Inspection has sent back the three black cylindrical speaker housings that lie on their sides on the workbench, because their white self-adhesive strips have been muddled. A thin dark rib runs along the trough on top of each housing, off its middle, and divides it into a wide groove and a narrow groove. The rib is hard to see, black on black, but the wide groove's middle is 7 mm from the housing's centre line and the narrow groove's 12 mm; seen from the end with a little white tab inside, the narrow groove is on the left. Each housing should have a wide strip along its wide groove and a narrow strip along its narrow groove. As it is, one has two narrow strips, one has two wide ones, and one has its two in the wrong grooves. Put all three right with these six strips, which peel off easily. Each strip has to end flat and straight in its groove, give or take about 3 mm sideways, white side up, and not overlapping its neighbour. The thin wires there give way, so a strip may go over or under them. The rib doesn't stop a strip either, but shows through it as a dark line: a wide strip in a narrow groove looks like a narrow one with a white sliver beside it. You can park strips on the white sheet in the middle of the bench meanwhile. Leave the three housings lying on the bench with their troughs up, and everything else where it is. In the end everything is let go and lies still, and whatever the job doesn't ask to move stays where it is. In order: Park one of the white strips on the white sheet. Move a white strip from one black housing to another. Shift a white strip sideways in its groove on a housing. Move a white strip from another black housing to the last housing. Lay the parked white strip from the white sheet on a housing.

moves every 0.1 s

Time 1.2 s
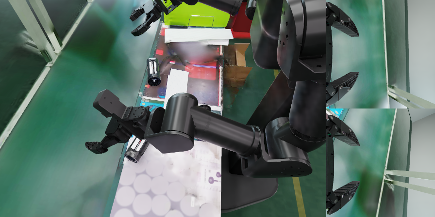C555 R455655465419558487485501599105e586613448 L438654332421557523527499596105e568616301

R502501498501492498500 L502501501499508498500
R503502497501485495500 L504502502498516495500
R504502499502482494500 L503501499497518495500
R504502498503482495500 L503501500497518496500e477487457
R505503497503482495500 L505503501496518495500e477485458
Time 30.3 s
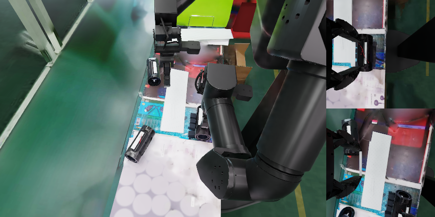C555 R498685414501600499503499400079e544594473 L538687362499600500486500401079e540606278

R462498547501497501490 L512513504
R462498548501497501490 L507510502
R465500543 L502506500
R468502538501499500490 L501502500
R477507527500498500490
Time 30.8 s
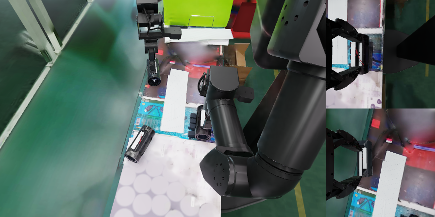C555 R482687436500600500508500400079e536587474 L540691363500600500486500401079e541607280

R483510517
R493511507
R497509502500499500490
R499504498
R499501497
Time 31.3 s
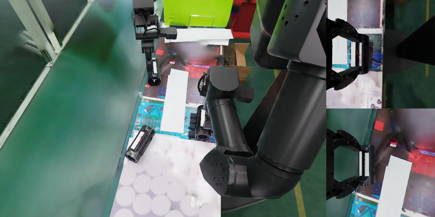C555 R479691440500600501509501400079e533587473 L540691363500600500486500401079e541607280

R499499496
R500499497
R500499497
R500499497
R500500497
R500500497
R500499497
R500499497
R500500497
R500500497
R500499497
R499500497500500500507 L500502500500500500507
R498501497 L500504500
R498502497 L500505499
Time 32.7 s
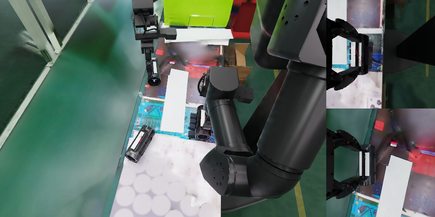C555 R479691440500600501509501400079e533587472 L540692363500600500486500401079e541607280

R499503497 L501505499
R499504497 L501503499
R499505496
R500503497
R500501497
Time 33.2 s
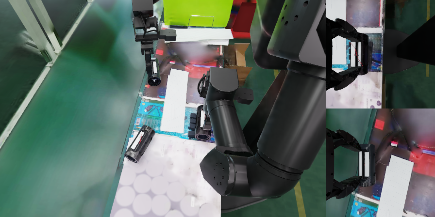C555 R478693440500600501509501400079e532587471 L540693363500600500486500401079e541607280

R500500497
R500500497
R500500497
R500500497
R500500497
R500500497
R500500498
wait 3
R500500499499500500514 L500500500500500500514
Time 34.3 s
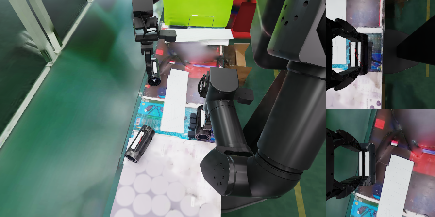C555 R478693439500600500509500400080e532587471 L541693363500600500486500401080e542607280

R500500500500500500506 L500500500500500500505
hold
hold
hold
hold
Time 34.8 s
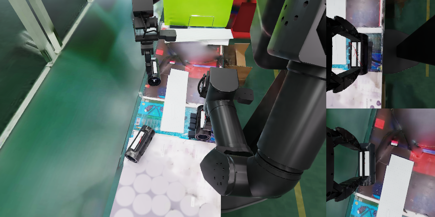C555 R478693439500600500509500400085e532587471 L541693363500600500486500401084e541607280

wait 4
R500496500 L500496500
R500492500 L500492500
R499487501 L496486504
R499483503 L490483507
R498475502 L476484515500498501512
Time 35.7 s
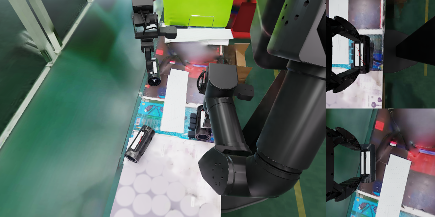C555 R479687438501600500509500400085e533586473 L539688364501600499487499401085e540607281

R498469502 L466487522501497501512
R497471503 L455493527501497501509
R497477503 L449497528500497501500
R498485503 L448507529500496501500
R498490502 L450517527500496501500
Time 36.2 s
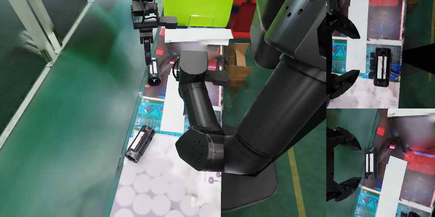C555 R479677438500600500509500400085e534583477 L518688378501600501492501400095e530609294

R498494502 L464528518499496501500
R498497502 L475533511499497501500
R499498503 L489532504
R499499502 L494526501499498501500
R499499502 L498517500
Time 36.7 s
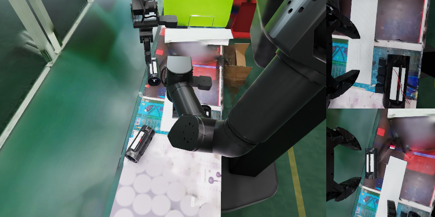C555 R479676438500600500509500400085e534583477 L509702382499600500496500400095e527610304

R499499502 L500511500e496499504
R499499502 L501506500e496498502
R499499502 L498501500
R499499502 L498499501
L498499501
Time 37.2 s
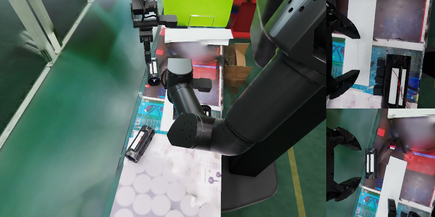C555 R478675439500600500509500400085e534582477 L510704382500600500497500400095e526610305

L498499501
hold
hold
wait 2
L500505500
L500509501
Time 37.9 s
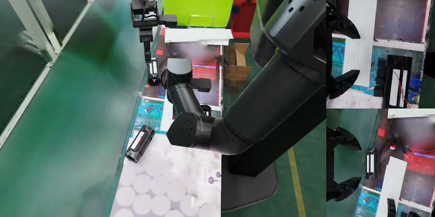C555 R478675439500600500509500400085e534582477 L510705383500600500497500400095e526609305

L500508500
L500505500
L500504499
L500503500
hold
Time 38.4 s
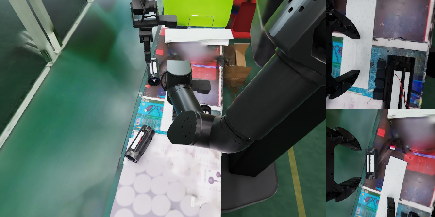C555 R478675439500600500509500400085e534582477 L510708383500600500497500400095e526610306

hold
hold
L500500499500500500474
L500500499500500500474
L500500500500500500479
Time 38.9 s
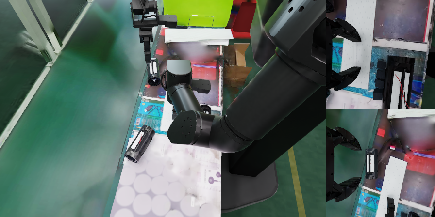C555 R478675439500600501509500400085e534582477 L510707383499600500497500400079e526610306

L500501499500500500491
L500502499500500500492
L500501499500500500492
L500501499500500500492
L500499499
L500497499
L500493499
L500491500
L500494500
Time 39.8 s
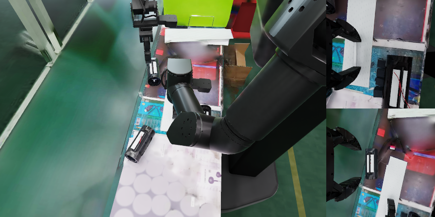C555 R478675439500600501509500400085e534582477 L510705383500600500496500400079e526609305

L499498500
hold
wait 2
L499495500
L500492500
L500485500500501500490
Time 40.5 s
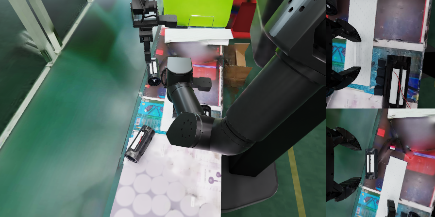C555 R478675439500600501509500400085e534582477 L510703382500600500496500400079e525609304

L499480499500503500490
L495471497501505500490
L493464493501506500490
L483464481501508501490
L476468471501509501490
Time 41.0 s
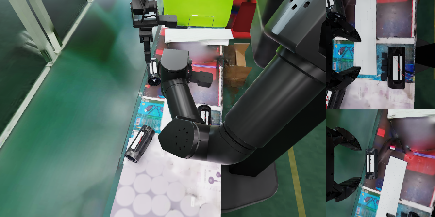C555 R478675439500600501509500400085e534582477 L507688377501600500485500401079e521605296

L468481460500509501490
L467490459500509501490
L466497455499509501490
L466499455499508501490
L466500454499508501490
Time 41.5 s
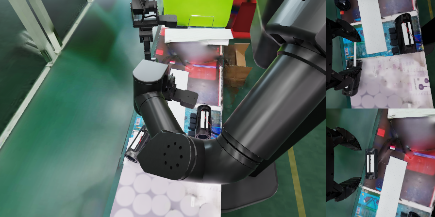C555 R478675439500600501509500400085e534582477 L491685356500600501468501405079e514594283

L467500455500509500490
L469503459499508501490
L472505462499506501490
L483510473499505500490
L486513479499504500490
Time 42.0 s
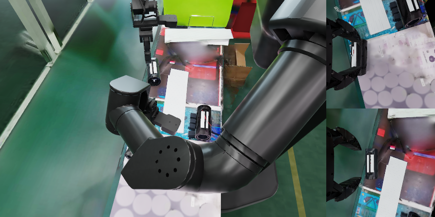C555 R478675439500600501509500400085e534582477 L479688338500600501457500410079e510586278

L495512490
L497509495499501500490
L500505499
L501502500
hold
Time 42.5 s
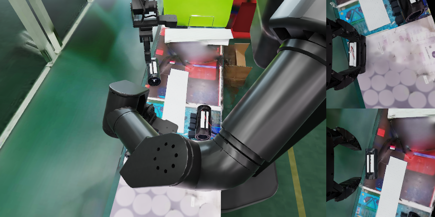C555 R478675439500600501509500400085e534582477 L477690337500600500455500410079e509587279

hold
L501504500500500500507
L501507500
L501505499
L502505499
L502505500
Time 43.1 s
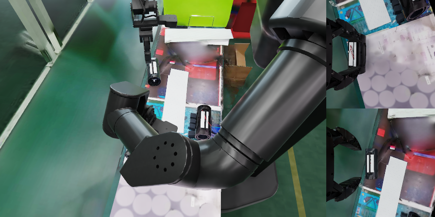C555 R478675439500600501509500400085e534582477 L477692336499600500455500411079e509587279

L502504500
L502502500
L502502499
L502501499
L502501500
L502501500
L502501499
L502501500
L502501500
L502501500
L502501500
L502501499
L502501500
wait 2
L501501500500500500514
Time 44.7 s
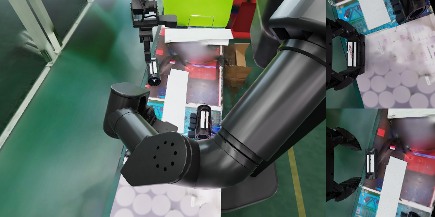C555 R478675439500600501509500400085e534582477 L477693336500600500455500410080e509587280

L501501500500500500505
hold
hold
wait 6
L500491500
L500482500
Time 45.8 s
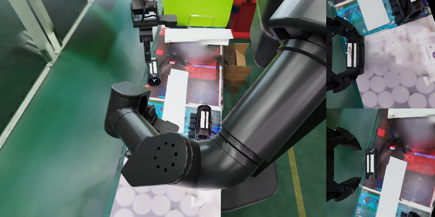C555 R478675439500600501509500400085e534582477 L479691337500600500455500411084e509587279

L498470500
L495462500
L495464501
L495469500
L497482500
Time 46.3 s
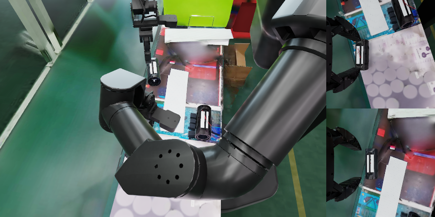C555 R478675439500600501509500400085e534582477 L478676337500600500455500411084e509582274

L496493500
L498498500
L498499500
L498499500
L498499500
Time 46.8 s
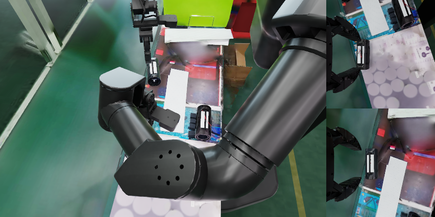C555 R478675439500600501509500400085e534582477 L478676337500600500455500411084e509582274

L498499500
L498498500
L498499500
hold
hold
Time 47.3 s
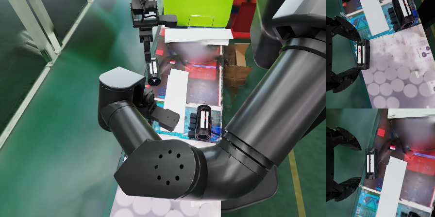C555 R478675439500600501509500400085e534582477 L478675337500600500455500411084e509582274

hold
hold
hold
hold
hold
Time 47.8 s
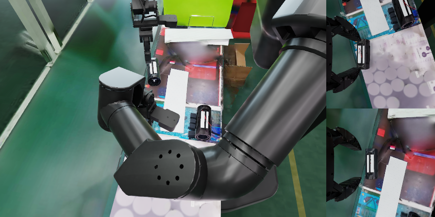C555 R478675439500600501509500400085e534582477 L478675336500600500455500411084e509582274

done
